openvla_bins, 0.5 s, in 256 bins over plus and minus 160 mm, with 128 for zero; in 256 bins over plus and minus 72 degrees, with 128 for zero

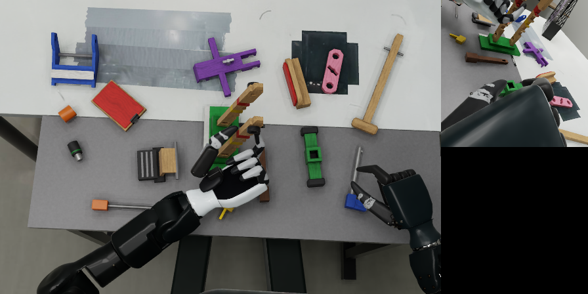R 252 54 1033, -79 -39 47, 31 -92 -24, 20, tips -12 75 196, -5 114 194, -15 81 136, -37 91 130, -58 103 126. L 48 -30 1002, 15 -97 -20, 96 10 26, 29, tips 17 57 192, 26 139 187, 33 95 136, 54 101 128, 77 112 122. Camera 1140, 0 -26 -96

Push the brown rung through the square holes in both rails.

128 128 128 128 128 128 71 128 128 128 128 128 128 128 128 128 128 128 128 128 128 128 127 128 132 128 128 128 97 128 128 128 128 128 128 128 128 128 128 128 128 128 128 128
